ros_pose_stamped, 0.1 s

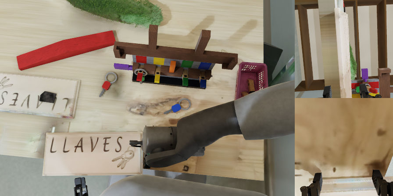R 199 69 13, -2 14 -99, -98 -18 0, 72. L 74 245 8, 94 35 0, 0 1 100, 41. Camera 130 53 841, 27 5 -96, 17 -99 0
right_pose: {position: {x: 0.1995, y: 0.0693, z: 0.0133}, orientation: {x: -0.765, y: 0.640, z: 0.052, w: 0.046}}
right_gripper: {position: 0.0718}
left_pose: {position: {x: 0.0740, y: 0.2449, z: 0.0083}, orientation: {x: 0.402, y: 0.582, z: 0.579, w: 0.405}}
left_gripper: {position: 0.0410}

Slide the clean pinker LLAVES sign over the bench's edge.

right_pose: {position: {x: 0.1945, y: 0.0835, z: 0.0140}, orientation: {x: -0.766, y: 0.639, z: 0.057, w: 0.049}}
right_gripper: {position: 0.0720}
left_pose: {position: {x: 0.0739, y: 0.2448, z: 0.0082}, orientation: {x: 0.402, y: 0.582, z: 0.579, w: 0.406}}
left_gripper: {position: 0.0414}
